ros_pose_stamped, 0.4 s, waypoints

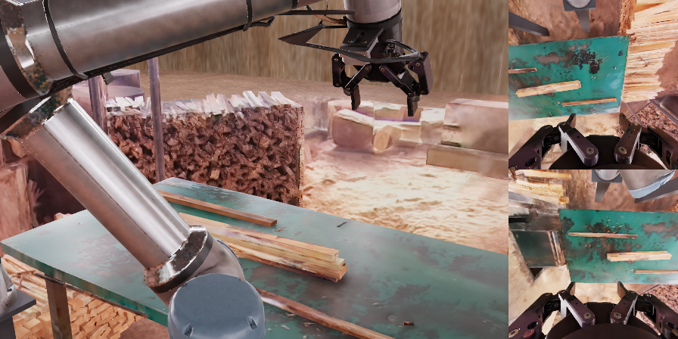R 372 -370 426, 47 1 -88, -1 100 1, 88. L 388 349 422, 46 -2 -89, 9 100 2, 88. Camera -405 -634 570, 79 53 -30, 55 -83 0
right_pose: {position: {x: 0.3723, y: -0.3700, z: 0.4259}, orientation: {x: -0.005, y: 0.970, z: 0.005, w: 0.244}}
right_gripper: {position: 0.0876}
left_pose: {position: {x: 0.3882, y: 0.3491, z: 0.4222}, orientation: {x: 0.049, y: 0.970, z: 0.001, w: 0.239}}
left_gripper: {position: 0.0876}

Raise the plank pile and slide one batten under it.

left_pose: {position: {x: 0.4843, y: 0.2200, z: 0.3332}, orientation: {x: 0.307, y: 0.939, z: 0.015, w: 0.153}}
